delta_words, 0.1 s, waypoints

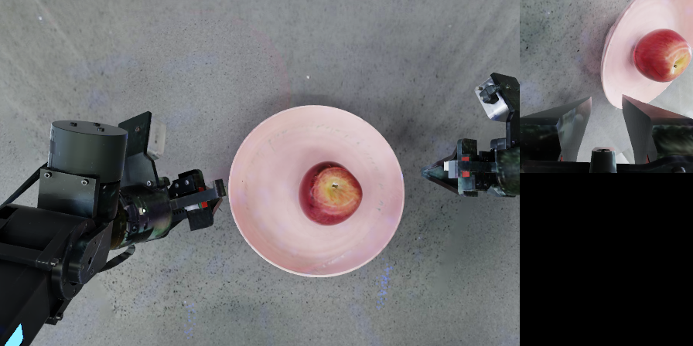R 214 584 131, -55 82 16, -83 -55 -8, 32. L -65 582 96, 52 81 27, -82 56 -12, 33. Camera 719, 0 98 22, 100 0 0

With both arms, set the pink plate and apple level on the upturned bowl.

R down 1 near 4 tipnear 1 ccw 1 open 1 L down 2 near 4 tipnear 1 open 1
